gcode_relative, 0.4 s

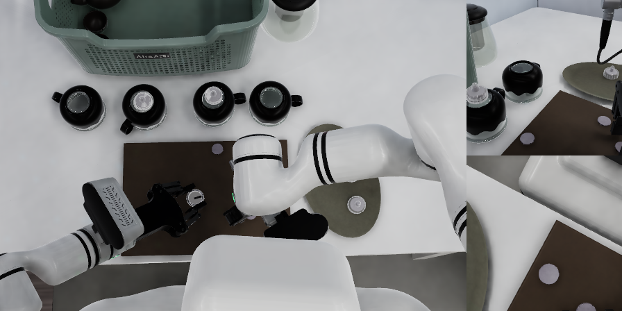R 218 -13 34, 0 0 -100, -49 87 0, 33. L 237 82 69, 42 -71 -57, -86 -51 0, 23. Camera 71 21 1014, 24 -1 -97, -4 -100 0

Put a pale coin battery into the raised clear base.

T1 G91 G1 X-0.7 Y-0.4 Z-4.0 A0.0 B0.0 C0.0 S33.5
T2 G91 G1 X7.5 Y-6.1 Z4.3 A0.0 B0.1 C-1.0 S17.1
